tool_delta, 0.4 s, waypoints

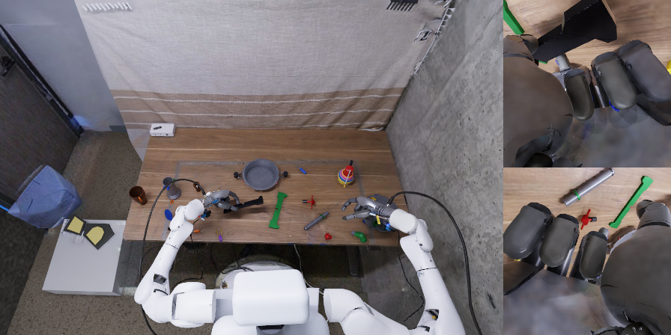R 390 1176 503, -67 72 -18, -26 -45 -86, 46, tips -53 -137 233, -53 -192 234, -22 -142 136, 2 -144 130, 17 -149 127. L -90 1305 604, 61 73 -31, -2 40 92, 23, tips -70 154 213, -71 189 216, -40 150 120, -16 154 117, 1 158 112. Camera 1402, -1 84 54, 100 2 0

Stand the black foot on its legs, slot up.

R449463548471459494486t503493498i504509498 L439490503540468495477
